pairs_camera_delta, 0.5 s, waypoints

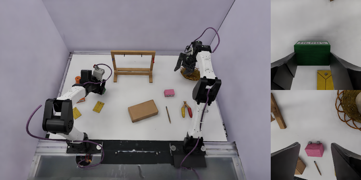R 311 -135 1051, -24 20 95, 93 33 17, 61. L -248 -11 1045, 25 -15 96, 93 33 -19, 64. Camera 974, 1 -50 -87

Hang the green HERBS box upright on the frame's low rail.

R: position x=-82 y=+28 z=-67 rotation rx=-10.3 ry=-13.7 rz=+9.1 grip=+1 | L: position x=+54 y=-8 z=-44 rotation rx=+18.3 ry=+8.9 rz=+7.4 grip=-14
